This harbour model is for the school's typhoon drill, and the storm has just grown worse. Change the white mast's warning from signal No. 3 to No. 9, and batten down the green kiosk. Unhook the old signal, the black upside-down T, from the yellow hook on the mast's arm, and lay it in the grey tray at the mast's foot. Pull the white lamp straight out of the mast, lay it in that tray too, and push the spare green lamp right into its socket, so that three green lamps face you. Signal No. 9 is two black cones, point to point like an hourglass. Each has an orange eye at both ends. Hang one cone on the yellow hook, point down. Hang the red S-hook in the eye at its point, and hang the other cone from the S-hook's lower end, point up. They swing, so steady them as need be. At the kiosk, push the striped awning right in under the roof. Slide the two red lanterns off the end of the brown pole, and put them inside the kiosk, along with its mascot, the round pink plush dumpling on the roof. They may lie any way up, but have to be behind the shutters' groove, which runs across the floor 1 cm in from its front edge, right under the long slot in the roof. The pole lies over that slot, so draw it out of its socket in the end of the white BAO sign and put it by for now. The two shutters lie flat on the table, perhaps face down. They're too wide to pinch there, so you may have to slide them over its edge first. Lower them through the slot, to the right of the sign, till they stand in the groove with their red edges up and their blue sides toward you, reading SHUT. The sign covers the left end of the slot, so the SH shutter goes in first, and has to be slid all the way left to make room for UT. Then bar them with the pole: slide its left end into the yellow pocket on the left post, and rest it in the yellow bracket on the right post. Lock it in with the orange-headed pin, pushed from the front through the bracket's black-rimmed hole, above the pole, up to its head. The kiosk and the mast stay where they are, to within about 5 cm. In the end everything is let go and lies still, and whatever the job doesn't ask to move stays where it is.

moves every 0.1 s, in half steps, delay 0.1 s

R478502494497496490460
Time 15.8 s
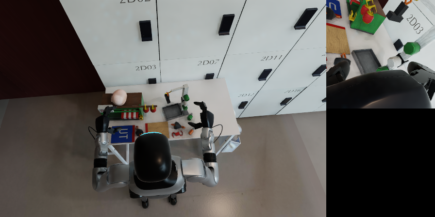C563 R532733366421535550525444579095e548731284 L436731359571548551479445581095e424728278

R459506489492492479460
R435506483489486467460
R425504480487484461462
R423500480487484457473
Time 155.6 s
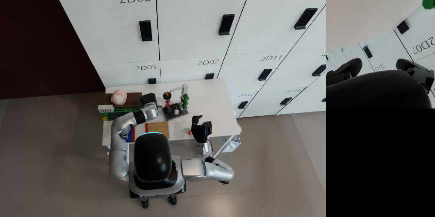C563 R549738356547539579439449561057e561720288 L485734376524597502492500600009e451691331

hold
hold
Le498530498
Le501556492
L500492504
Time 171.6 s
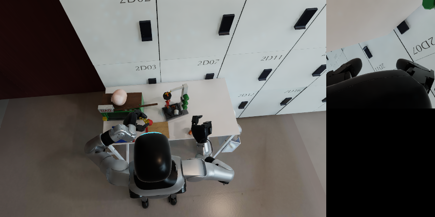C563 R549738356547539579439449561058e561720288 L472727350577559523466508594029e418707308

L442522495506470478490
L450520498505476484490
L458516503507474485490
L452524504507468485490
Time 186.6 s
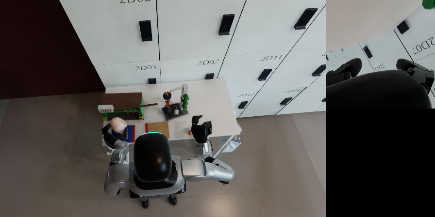C563 R549738356547539579439449561058e561720288 L430748354518525595402506517081e438735277

L501528540500466494490
L501520540498474496490e552508554
L497508540498484500490e538502549
L497502542500492504490
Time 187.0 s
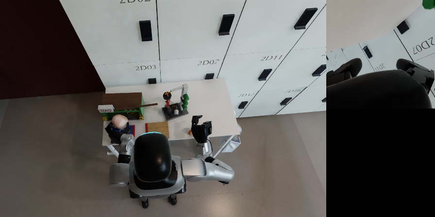C563 R549738356547539579439449561058e561720288 L431753362503525597401512500081e446737287

L494496550500498506490
L499496556
L499496556
L499498556
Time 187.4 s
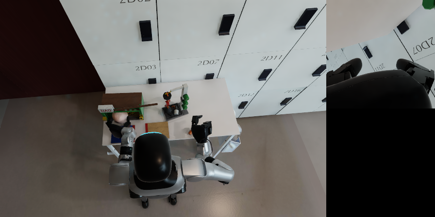C563 R549738356547539579439449561058e561720288 L430753371502526597401511499081e448735296

L501496534
L504494530
L505490535
L504490530504502504490
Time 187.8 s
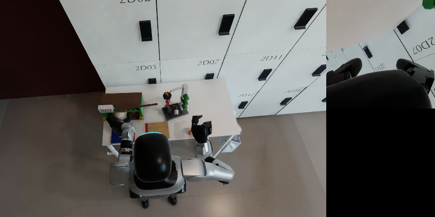C563 R549738356547539579439449561058e561720288 L430754377501527596401511498081e449733303

L504492524504502504490
L504488526504502504490e512488523
L504486528503502506490
L502488522503500506490
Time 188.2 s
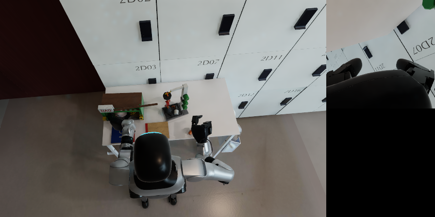C563 R549738356547539579439449561058e561720288 L430755381502527596401512498081e450730307

L500488520503500506490
L504486522503502506490
L504486522503504506490
L504486522503502506490
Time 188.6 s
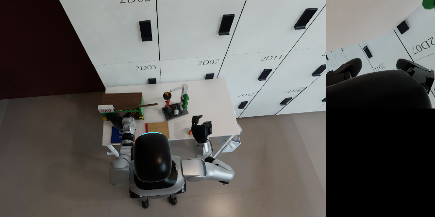C563 R549738356547539579439449561058e561720288 L429755384501527596401512498081e451728311

L503484516503502506490
L501484510503502506490
L501484508505502506519
L501484508505502506519
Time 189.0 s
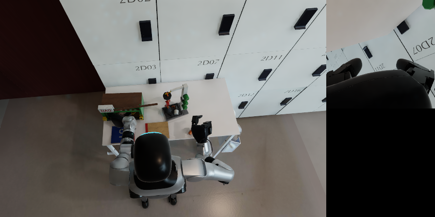C563 R549738356547539579439449561058e561720288 L430755385501527596401512498081e451727312

L501484508505502506515
L503484508503502506510
L502484506503502506507
L502488506504502504506
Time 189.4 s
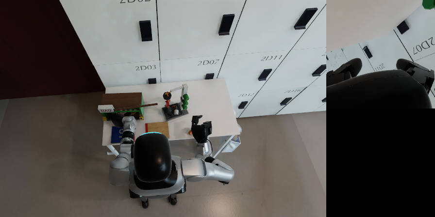C563 R549738356547539579439449561058e561720288 L429754385501526596401511498089e451727312

L502490504502502502505
L500496502500500500505
hold
hold
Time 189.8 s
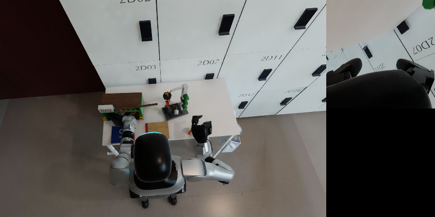C563 R549738356547539579439449561058e561720288 L430753386501525597400510499090e451727312

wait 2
L503500490
L503500482
L506500472
L511500469
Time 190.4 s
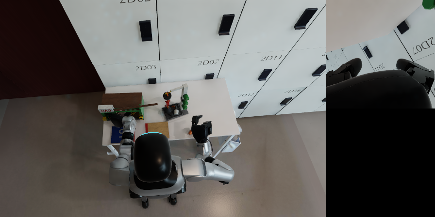C563 R549738356547539579439449561058e561720288 L429753383500526597400509498090e450729309

L509496461
L508494452
L507492438
L506488428
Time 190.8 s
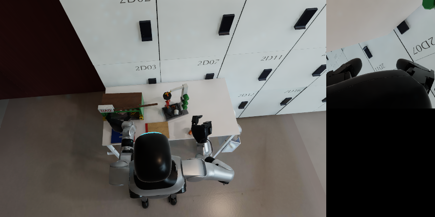C563 R549738356547539579439449561058e561720288 L429753374500526597400508498090e450734300

L506488450
L514482455500516502460
L516482447493528507460
L521474438491538513460
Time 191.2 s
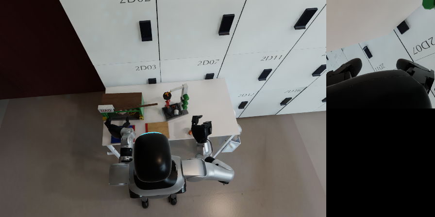C563 R549738356547539579439449561058e561720288 L430750364506528596400505505068e448737290

L527466444491540513463e469502437
L525460446489540515475e466494445
L519456445488538519486
L509448441488538523495
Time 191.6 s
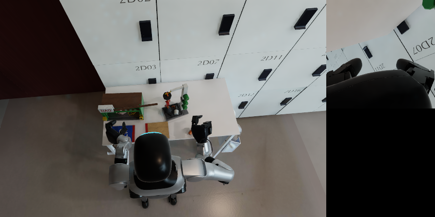C563 R549738356547539579439449561058e561720288 L433742355526535590405494529033e441736279

L509446437488536521500
L507444436488534521500
L503440440490532523500
L502448452490530525500
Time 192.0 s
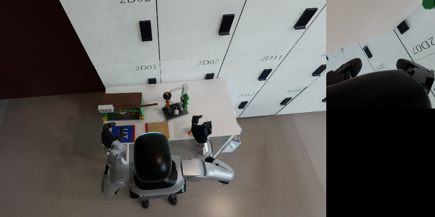C563 R549738356547539579439449561058e561720288 L436732346540545580416482551032e430731274

L503456464490526523500
L506470480490520519500
L513474493493518513500
L519478512493516513500
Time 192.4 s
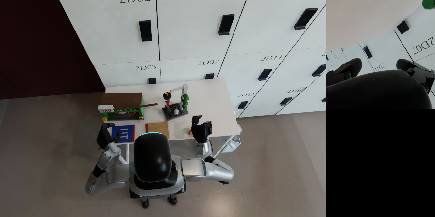C563 R549738356547539579439449561058e561720288 L438725342545555571429474565032e419722277

L520482522492518521500
L525492540488520527500e483470583
L528506550482520529500e488460591
L519514540482512521500
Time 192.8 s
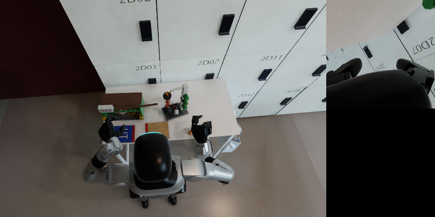C563 R549738356547539579439449561058e561720288 L444719350545563564445464575032e416718290

L521520540482510519500
L524518550484512523500
L524512552488510521500e509462563
L524514552486510525500e515458563
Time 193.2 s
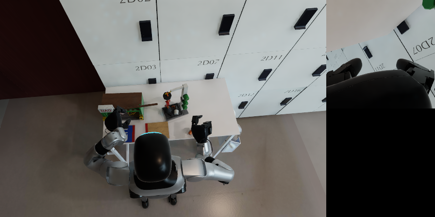C563 R549738356547539579439449561058e561720288 L451720359542573554459462583032e418711304

L534516553484512527500
L525512540488508521500
L519516534488506523500
L525510534488506523500e528458544
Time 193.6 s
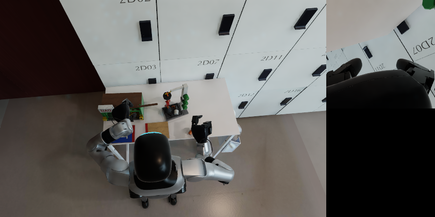C563 R549738356547539579439449561058e561720288 L457722365535583545473463589032e422704315

L527504536490506521500e530452545
L522516526489504515500
L521518518489502511500
L519510518493502507500
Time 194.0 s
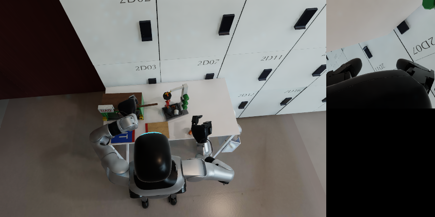C563 R549738356547539579439449561058e561720288 L463724370526589537484466593032e427698321

L512502519498500506500
L510498519500498504500e517472515
L513496517500498504500e517470515
L511502513496498502500
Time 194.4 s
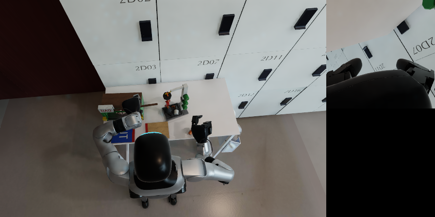C563 R549738356547539579439449561058e561720288 L466724372521591536488466593032e431695324

L511506511496498502500
L511500511498500500500
L507494511e508484505
L501488512e504486502
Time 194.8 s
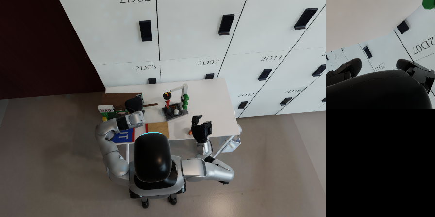C563 R549738356547539579439449561058e561720288 L468726373518593533491468594032e433692326

L501492508500496494500
L500494506500494494500
L500492506500494494500
L502490506502496494500
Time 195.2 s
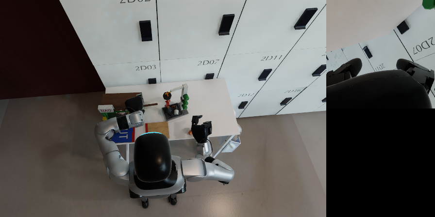C563 R549738356547539579439449561058e561720288 L468726373518593533491468594032e434691326

L502492506502498494500
L502496504
hold
hold
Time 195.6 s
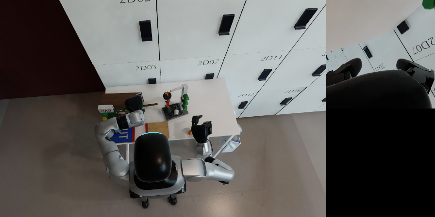C563 R549738356547539579439449561058e561720288 L468725374520592534489468594032e434691326

hold
hold
hold
L502510502
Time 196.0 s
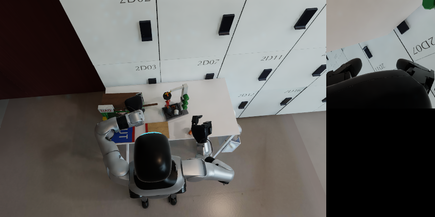C563 R549738356547539579439449561058e561720288 L468725374520592534489468594032e434691326

L504518504
L503522506
L502516504
L502514504
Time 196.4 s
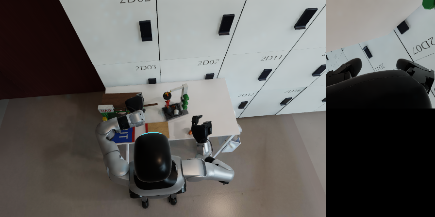C563 R549738356547539579439449561058e561720288 L468728375520592535488467594032e434692326

L504516504e510492505
L506518504e510494505
L504520502
L504516500
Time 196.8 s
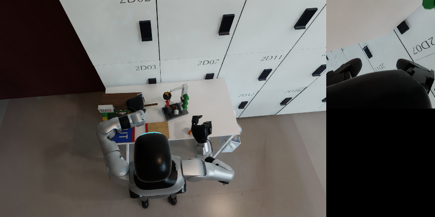C563 R549738356547539579439449561058e561720288 L469730376520592535488467594032e435692327

L502510500500500502471
L500506500500500504471
L500502500500500504481
hold
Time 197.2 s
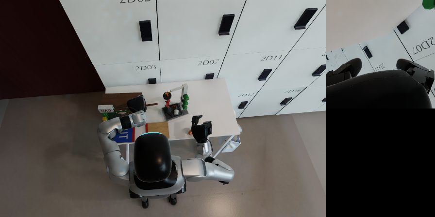C563 R549738356547539579439449561058e561720288 L469731376520592534488468594009e436693327

hold
hold
hold
hold
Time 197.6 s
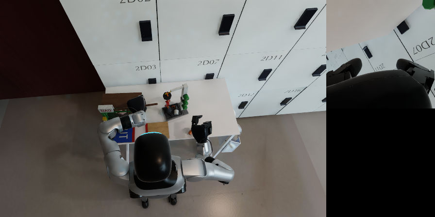C563 R549738356547539579439449561058e561720288 L470731376519592534489467594009e436693327

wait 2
L504500500
L506498500
L512496499
L516494499
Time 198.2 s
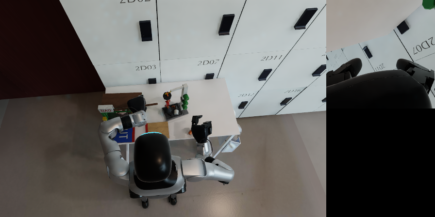C563 R549738356547539579439449561058e561720288 L470731376518592534489467594009e437693327

L514494499
L516494501
L518492501500500498496
L518492501
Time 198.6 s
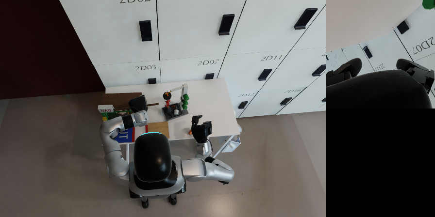C563 R549738356547539579439449561058e561720288 L472731376517593534489468594009e439693328

L512492501
L506494500
L504494500
L504494502e502488502
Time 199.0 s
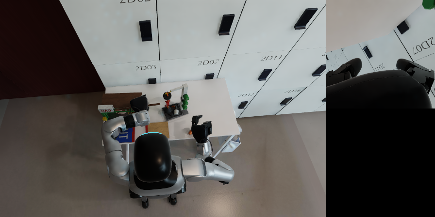C563 R549738356547539579439449561058e561720288 L473731376517593534489468594009e440692328

L504494502e502488502
hold
L496502500
hold
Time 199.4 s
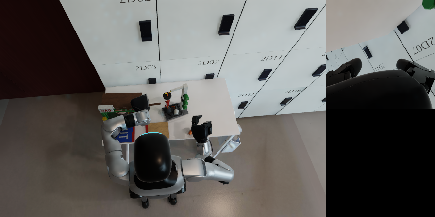C563 R549738356547539579439449561058e561720288 L474730376518592534489467594009e440691329

hold
hold
hold
hold
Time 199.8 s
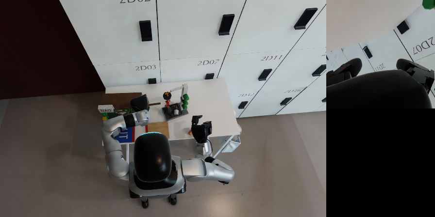C563 R549738356547539579439449561058e561720288 L473730376518592534489468594009e440691329

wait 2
L504484502500500506496
L506470502499500512496
L506472523491502515496
L509484539481502512496
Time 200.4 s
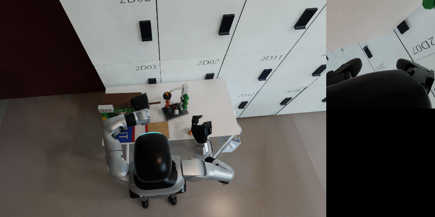C563 R549738356547539579439449561058e561720288 L474727377514594531491470595009e443688329

L500510554483502515496
L490532551487502515496
L482538547491502513496
L487522535495502510496
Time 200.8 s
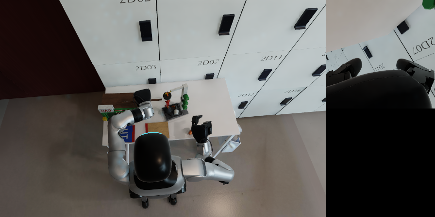C563 R549738356547539579439449561058e561720288 L475731384508598520494480598009e451685331

L490518525497500510496
L493520515497500512496
L493520513499500512496
L489518511499498510496
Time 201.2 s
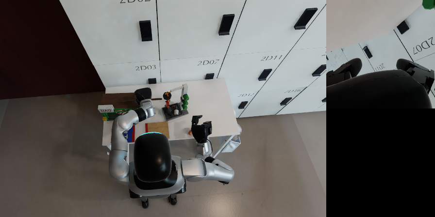C563 R549738356547539579439449561058e561720288 L475735387504598517496483598009e455687331

L491516509499498510496
L491514507499500508496
L494514505
L494514505
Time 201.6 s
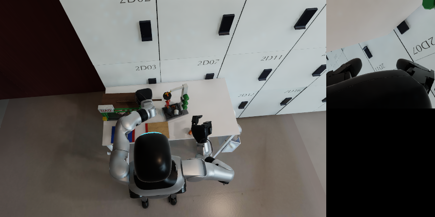C563 R549738356547539579439449561058e561720288 L474739388502599516496484599009e457690331

L496510504
L494504503
L496500504
L496500504502500504524
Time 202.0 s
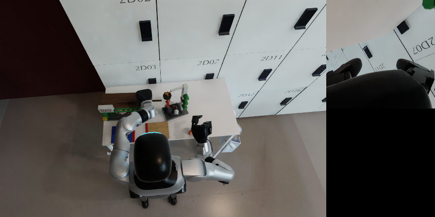C563 R549738356547539579439449561058e561720288 L474740388501599516496484599009e457691331

L496500504502500504524
L496500502502500504517
L496500502502500502512
L498500502502500502509
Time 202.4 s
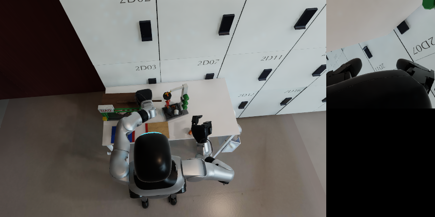C563 R549738356547539579439449561058e561720288 L474740388501599516496484599020e458691331

L498500502502500500507
L498498502502500500506
L500500500500500500505
L498500500500500500505
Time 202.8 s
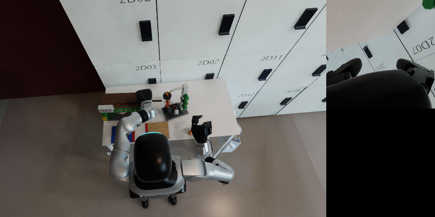C563 R549738356547539579439449561058e561720288 L474740388500599517496483598023e458691331

hold
hold
hold
hold
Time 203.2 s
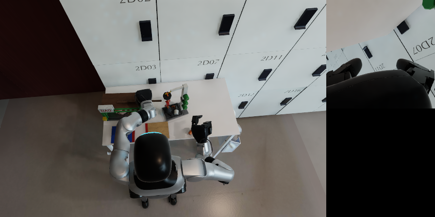C563 R549738356547539579439449561058e561720288 L474740388500599517496483598023e457691331

L498488498
L498478498
L500468496
L504464494
L501452490498502500526
